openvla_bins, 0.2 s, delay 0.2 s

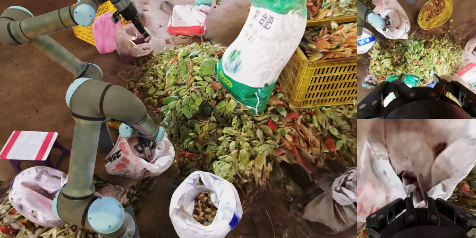R -183 215 1377, 14 86 50, 90 -32 29, 34. L -174 -451 1190, 45 42 79, -36 -72 60, 88. Camera 1368, 1 -65 -76

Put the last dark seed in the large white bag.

128 129 129 128 128 128 98 128 128 128 128 128 128 255
